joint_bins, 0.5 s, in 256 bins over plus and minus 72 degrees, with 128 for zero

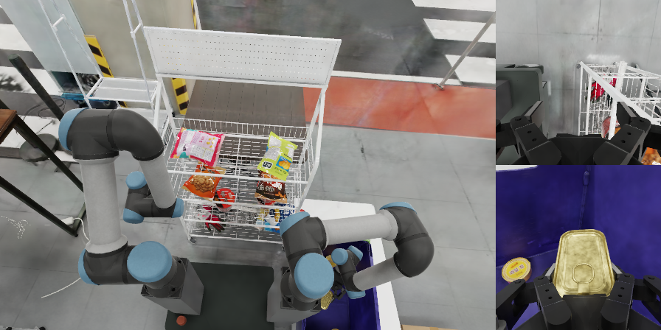R joints -255 7 100 207 -122 144, 60 -475 420, -67 44 -60, 48 87 10, 56. L joints -175 -48 146 -195 -92 -88, 348 406 763, 12 -3 -99, 99 5 12, 85. Camera -196 -40 1943, 57 2 -82, 8 -100 3

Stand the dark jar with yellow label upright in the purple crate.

125 151 95 139 121 136 139 128 128 128 128 128 128 255
